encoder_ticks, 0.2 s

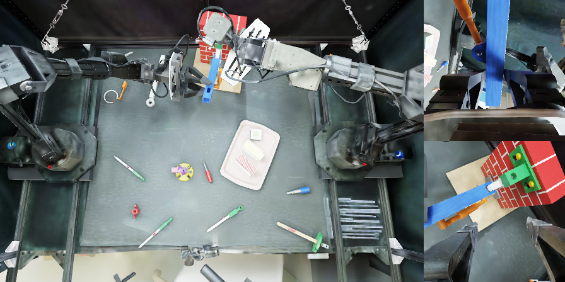R joints -17 -1 2 -29 65 21, 216 -73 278, 54 26 -80, 76 -55 34, 49. L joints 38 15 32 57 -64 -145, 155 -8 205, -19 -98 -2, 35 -9 93, 22. Camera -165 -10 877, 23 -1 -97, -1 -100 1
1852,2036,2073,1714,2782,2285,49,2482,2223,2418,2700,1322,403,22

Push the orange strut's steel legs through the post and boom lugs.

1852,2036,2073,1714,2782,2285,50,2488,2214,2409,2699,1320,400,0
